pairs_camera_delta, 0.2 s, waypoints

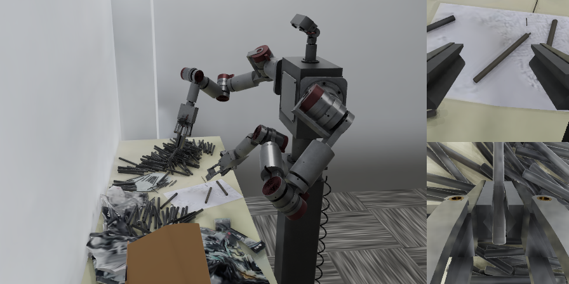R -167 14 2174, -27 96 6, -88 -27 39, 8. L 8 135 1773, -43 47 77, 80 -21 57, 58. Camera 856, 0 -94 -34

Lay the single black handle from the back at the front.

R: position x=+47 y=+25 z=-14 rotation rx=-2.2 ry=-13.1 rz=-7.8 grip=-8 | L: position x=+0 y=+0 z=+0 rotation rx=+0.3 ry=-0.1 rz=+0.6 grip=+1
